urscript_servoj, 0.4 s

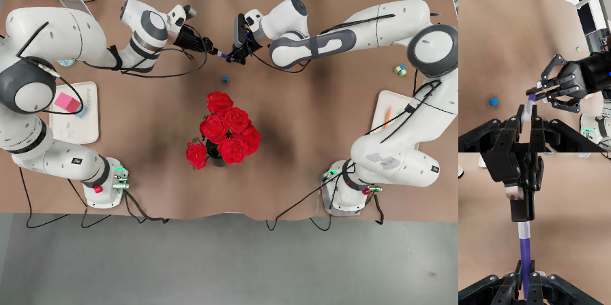R joints -21 46 66 -117 -22 161 -43, 470 -11 180, -1 63 -78, 100 2 0, 14. L joints -12 12 -28 -123 -73 148 42, 468 55 230, 4 -76 -65, -34 -62 70, 15. Camera -158 -11 1122, 23 0 -97, 1 -100 0
servoj([-0.3676, 0.8052, 1.1455, -2.0470, -0.3901, 2.8046, -0.7458]) # right
rq_move(216) # right
servoj([-0.2085, 0.2096, -0.4864, -2.1540, -1.2804, 2.5907, 0.7401]) # left
rq_move(212) # left

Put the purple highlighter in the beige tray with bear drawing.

servoj([-0.3711, 0.7920, 1.1484, -2.0521, -0.3883, 2.8007, -0.7426]) # right
rq_move(254) # right
servoj([-0.2087, 0.2105, -0.4867, -2.1533, -1.2808, 2.5887, 0.7405]) # left
rq_move(255) # left
